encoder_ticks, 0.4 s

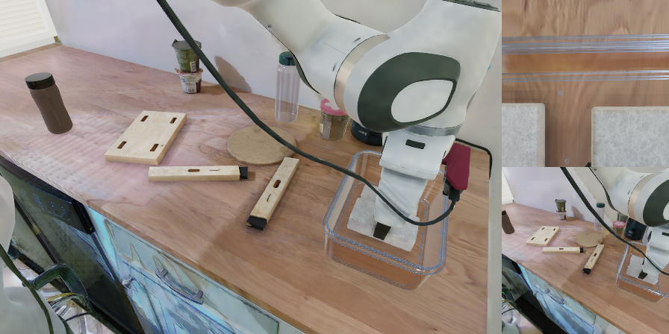R joints -38 8 -2 -122 0 131 95, 429 -367 62, 0 0 -100, -100 0 0, 49. Camera 1 -349 468, 68 40 -62, 49 -87 -1
1614,2134,2020,661,2051,3539,3125,49

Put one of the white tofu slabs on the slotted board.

1630,2053,2032,675,2043,3440,3158,45
